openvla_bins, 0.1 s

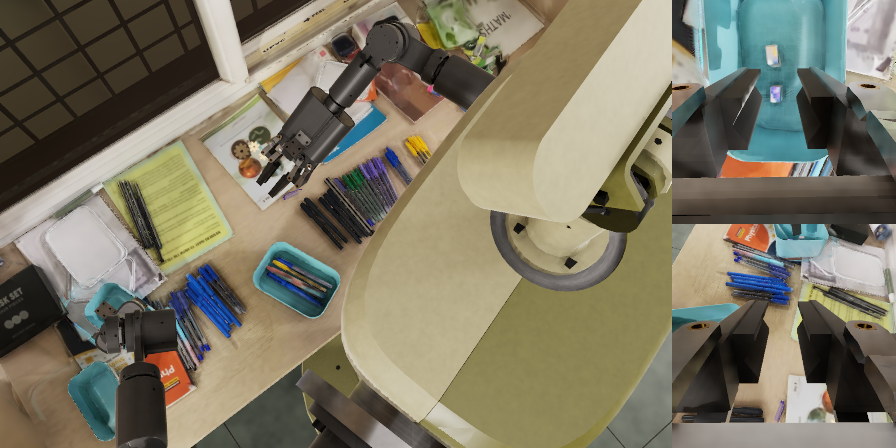R -122 -77 1093, -59 61 53, -71 -70 3, 19. L -432 197 1199, -28 9 95, 57 -78 25, 23. Base. Camera 1287, 0 -30 -95

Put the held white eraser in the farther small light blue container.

128 128 128 128 128 128 70 128 127 124 128 128 128 78 128 128 128
